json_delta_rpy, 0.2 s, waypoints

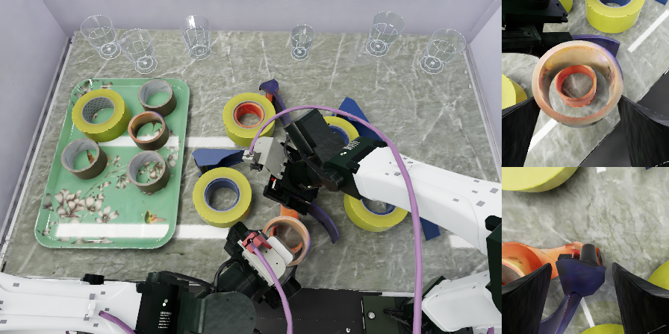R 241 -62 50, 13 48 -87, 96 -27 0, 65. L 99 -30 132, 68 -66 -33, -70 -71 -3, 82. Camera -1 2 731, 40 3 -92, 3 -100 -2

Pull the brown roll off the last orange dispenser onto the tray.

{"right": {"position": {"x": 3.8, "y": -7.4, "z": 38.6}, "rotation": {"roll": 1.0, "pitch": -0.9, "yaw": -5.9}, "grip": 0.76}, "left": {"position": {"x": 9.5, "y": 46.0, "z": 16.8}, "rotation": {"roll": 7.9, "pitch": 0.2, "yaw": 2.4}, "grip": 0.76}}
